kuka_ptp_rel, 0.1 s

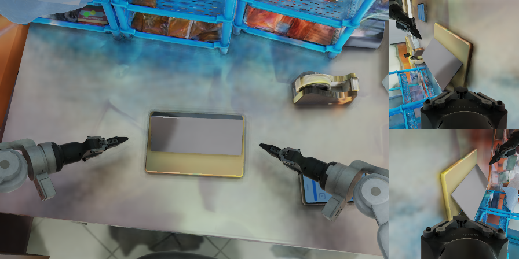R joints -66 31 7 101 -57 42 -3, 444 -169 61, 41 80 -44, 10 44 89, 0. L joints 84 -24 -18 -106 55 -34 1, 425 179 57, 44 -76 -47, -12 47 -88, 0. Camera 153 -28 1119, 29 3 -96, 11 -99 0

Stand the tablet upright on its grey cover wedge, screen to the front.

R: PTP_REL {A1 0.48, A2 -0.39, A3 -0.79, A4 0.08, A5 0.04, A6 -0.42, A7 0.29}
L: PTP_REL {A1 -0.23, A2 0.28, A3 0.49, A4 0.02, A5 -0.12, A6 0.24, A7 -0.25}
